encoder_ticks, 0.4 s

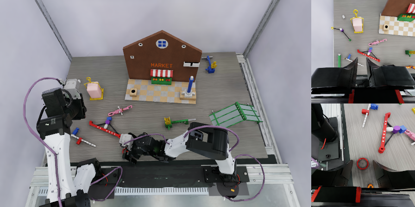R joints 75 114 49 40 -3 -2, 115 173 23, 17 89 -43, 98 -19 0, 69. L joints 14 50 60 -51 11 9, 240 338 236, 76 -1 -65, 0 -100 1, 25. Camera -162 7 966, 50 1 -87, -1 -100 -2
2905,3346,2604,2503,2015,2020,69,2203,2615,2734,1464,2176,2153,25

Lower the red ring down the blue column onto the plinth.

2908,3370,2545,2636,2026,2016,69,2203,2615,2734,1464,2176,2153,26
